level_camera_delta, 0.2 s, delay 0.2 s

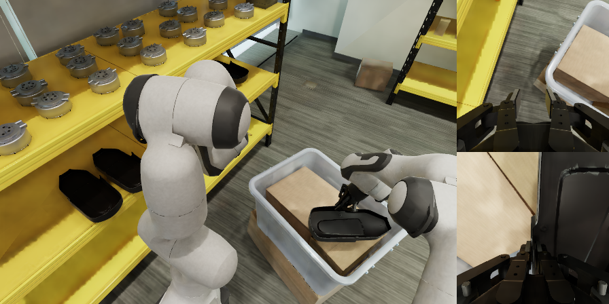R 441 1003 666, -34 94 3, 1 3 -100, 5. L 1 828 800, 23 90 36, 92 -8 -39, 34. Camera 959, 0 72 70, 100 1 0

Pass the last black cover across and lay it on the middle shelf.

R473444525494497500495 L566494459503528496501
